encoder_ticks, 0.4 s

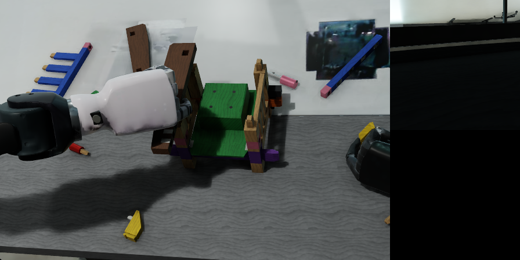R joints -31 -39 44 43 -116 21 -65, 493 -235 12, 94 28 -22, -27 96 8, 21, tips 2 90 173, 5 135 184, -7 91 119, -28 92 121, -46 95 119. L joints -66 46 -77 -17 78 -3 -12, 465 53 138, 71 0 -71, 0 -100 0, 34, tips 14 101 164, 16 159 170, 22 103 108, 41 105 108, 58 110 105. Camera -27 -184 720, 58 25 -77, 16 -97 -19
1695,1600,2548,2532,723,2286,1312,21,2,90,173,5,135,184,-7,91,119,-28,92,121,-46,95,119,1299,2574,1170,1853,2940,2014,1914,34,14,101,164,16,159,170,22,103,108,41,105,108,58,110,105

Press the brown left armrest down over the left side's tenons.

1695,1600,2548,2532,723,2286,1312,0,2,89,173,5,135,184,-7,91,119,-28,92,121,-46,95,119,1310,2572,1166,1863,2954,2017,1926,0,14,101,164,16,159,170,22,103,108,41,105,108,58,110,105
